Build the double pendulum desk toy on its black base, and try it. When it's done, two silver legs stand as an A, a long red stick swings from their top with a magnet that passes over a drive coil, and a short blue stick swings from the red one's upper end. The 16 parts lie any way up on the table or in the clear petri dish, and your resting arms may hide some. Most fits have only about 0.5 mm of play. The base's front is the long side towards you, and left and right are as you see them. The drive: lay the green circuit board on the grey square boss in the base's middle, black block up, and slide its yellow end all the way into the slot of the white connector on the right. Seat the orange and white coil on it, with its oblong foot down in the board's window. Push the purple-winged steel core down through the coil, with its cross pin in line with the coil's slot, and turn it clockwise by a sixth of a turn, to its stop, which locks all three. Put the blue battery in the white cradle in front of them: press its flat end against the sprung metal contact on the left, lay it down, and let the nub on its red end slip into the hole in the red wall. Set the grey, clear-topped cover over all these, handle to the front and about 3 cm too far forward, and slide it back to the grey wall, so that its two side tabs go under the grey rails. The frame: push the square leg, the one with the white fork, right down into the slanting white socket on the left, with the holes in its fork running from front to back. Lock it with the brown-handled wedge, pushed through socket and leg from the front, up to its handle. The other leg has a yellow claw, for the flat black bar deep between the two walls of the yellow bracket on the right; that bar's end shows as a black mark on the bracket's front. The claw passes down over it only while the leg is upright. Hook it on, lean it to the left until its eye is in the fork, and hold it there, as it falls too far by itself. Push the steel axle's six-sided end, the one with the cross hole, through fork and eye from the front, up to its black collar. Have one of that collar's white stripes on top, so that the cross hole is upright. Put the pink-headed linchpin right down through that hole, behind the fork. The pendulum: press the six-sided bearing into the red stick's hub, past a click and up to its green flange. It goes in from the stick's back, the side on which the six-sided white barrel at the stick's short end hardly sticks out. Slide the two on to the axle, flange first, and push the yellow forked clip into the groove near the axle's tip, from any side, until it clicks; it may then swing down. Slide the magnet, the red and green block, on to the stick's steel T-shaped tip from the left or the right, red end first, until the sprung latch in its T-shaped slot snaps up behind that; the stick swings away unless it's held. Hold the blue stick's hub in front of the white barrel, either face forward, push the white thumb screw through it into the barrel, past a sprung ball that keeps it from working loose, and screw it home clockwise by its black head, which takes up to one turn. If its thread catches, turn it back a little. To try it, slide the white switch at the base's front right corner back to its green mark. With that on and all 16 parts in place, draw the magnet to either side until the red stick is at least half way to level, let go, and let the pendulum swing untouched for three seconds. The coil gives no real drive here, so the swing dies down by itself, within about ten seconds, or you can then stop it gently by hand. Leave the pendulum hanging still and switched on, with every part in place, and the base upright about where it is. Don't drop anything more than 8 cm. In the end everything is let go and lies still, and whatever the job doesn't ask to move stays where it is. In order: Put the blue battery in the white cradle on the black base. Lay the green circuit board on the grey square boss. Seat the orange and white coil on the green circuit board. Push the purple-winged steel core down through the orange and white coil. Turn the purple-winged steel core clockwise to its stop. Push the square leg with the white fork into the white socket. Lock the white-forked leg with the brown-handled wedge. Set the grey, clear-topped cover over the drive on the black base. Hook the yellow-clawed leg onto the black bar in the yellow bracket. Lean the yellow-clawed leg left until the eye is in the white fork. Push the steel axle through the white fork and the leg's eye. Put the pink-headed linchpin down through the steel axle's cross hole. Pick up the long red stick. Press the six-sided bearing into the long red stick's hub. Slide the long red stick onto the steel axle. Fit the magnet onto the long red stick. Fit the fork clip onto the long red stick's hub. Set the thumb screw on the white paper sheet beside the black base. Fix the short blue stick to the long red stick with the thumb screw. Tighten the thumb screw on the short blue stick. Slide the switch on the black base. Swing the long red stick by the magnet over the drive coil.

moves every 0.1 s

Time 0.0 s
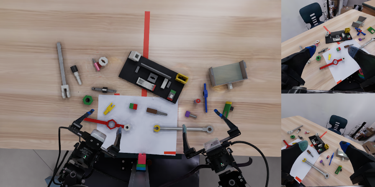C585 R539736257459521589587482545094e565710159 L472752255543541580584514447094e430714166

R503514501500503501460 L502507503502504497475
R505528502500506503460 L504514505504507493476
R507537503499508504469 L504521506503509492487
R507537503499509504488 L505522506503509491500
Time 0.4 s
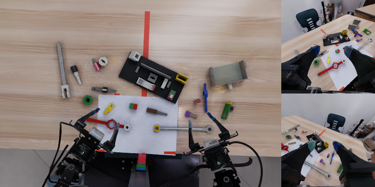C585 R540744258464520591591484539052e562714160 L473756257552534578580512441071e430717170

R507535503499508503500 L504520506503508492500
R507536502499508503500 L505520506503508492500
R508537503500508503500 L505520506504509491500
R506537502499508504500 L504520506503509492500
